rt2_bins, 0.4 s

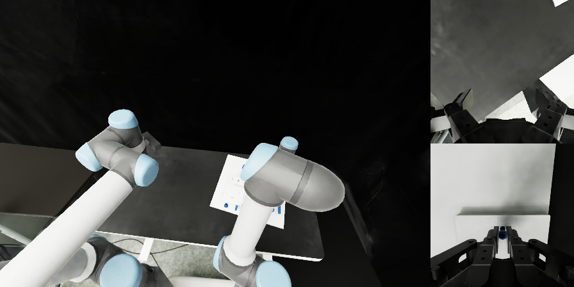R 514 -385 53, 0 0 -100, -27 -96 0, 11. L 335 247 307, 3 0 -100, -68 -74 -2, 85. Camera -127 -43 964, 70 1 -71, 3 -100 3

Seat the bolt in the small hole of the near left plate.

0 128 128 144 128 128 128 255 128 128 128 128 128 128 0
